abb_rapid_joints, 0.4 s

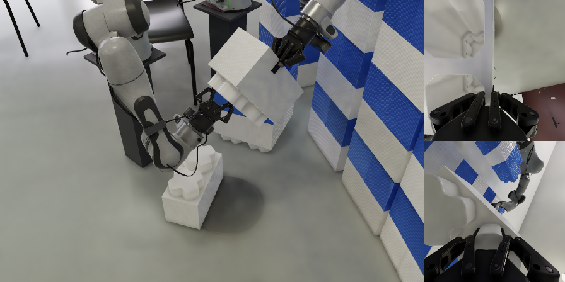R joints -44 84 13 -94 66 63 56, 452 -258 577, 19 77 61, -76 -28 59, 55. L joints -7 46 -28 -90 -42 135 -75, 577 -183 675, -19 -73 -66, 98 -21 -4, 11. Camera 1208 -1091 1353, -53 52 -67, 72 69 -4
T_ROB_R: MoveAbsJ [-44.3,84.3,13.3,-93.9,65.9,63.2,56.4], vmax, fine, tool0;
T_ROB_R: g_MoveTo 54.7;
T_ROB_L: MoveAbsJ [-6.6,46.3,-28.4,-89.7,-41.6,134.9,-74.9], vmax, fine, tool0;
T_ROB_L: g_MoveTo 11.4;

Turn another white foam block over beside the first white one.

T_ROB_R: MoveAbsJ [-44.6,83.8,13.7,-94.3,66.0,63.4,56.7], vmax, fine, tool0;
T_ROB_R: g_MoveTo 14.9;
T_ROB_L: MoveAbsJ [-6.5,46.5,-28.5,-89.6,-41.4,134.9,-75.0], vmax, fine, tool0;
T_ROB_L: g_MoveTo 0.0;
